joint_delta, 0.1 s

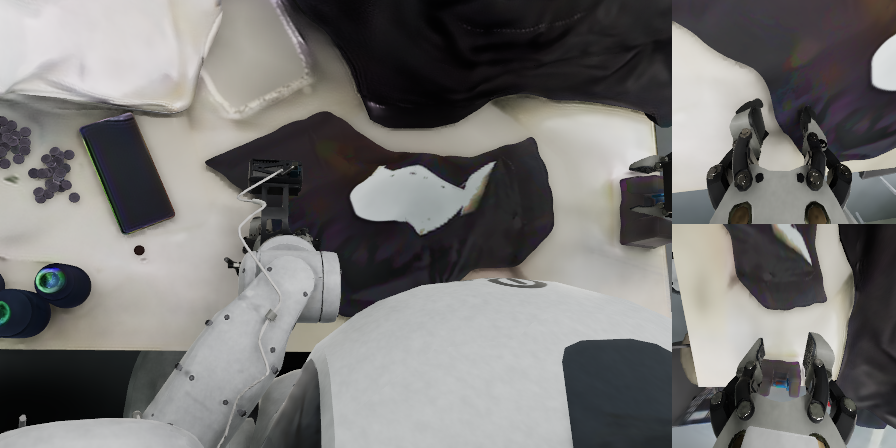R joints 53 -34 -111 -84 -63 -23 -43, 299 -467 150, 9 48 -87, 99 0 10, 56. L joints 103 -82 -52 -110 85 35 -59, 238 56 23, 37 -12 -92, -2 -99 13, 48. Camera 110 203 858, 17 -26 -95, -3 -96 26

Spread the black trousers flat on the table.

R500500500500500500500501 L500498498508495497509501
